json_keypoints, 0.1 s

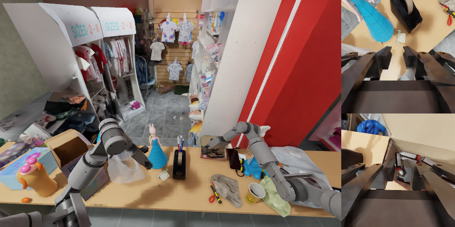R 726 -249 34, 27 33 -91, 24 -93 -27, 16. L 522 116 196, 25 -23 -94, -71 -71 -1, 26. Base. Camera 101 1 814, 81 0 -58, 0 -100 0
{"right": {"points": [693.3, -288.4, 143.1, 721.3, -232.2, 39.3, 729.8, -265.9, 29.6]}, "left": {"points": [492.2, 143.6, 309.3, 505.6, 99.6, 196.1, 538.2, 132.0, 196.7]}, "base": [0.0, 0.0, 0.000]}

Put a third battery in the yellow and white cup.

{"right": {"points": [693.4, -288.3, 143.2, 722.8, -237.3, 37.9, 728.6, -260.2, 31.3]}, "left": {"points": [492.2, 143.6, 309.2, 504.8, 98.9, 195.9, 539.0, 133.0, 196.5]}}
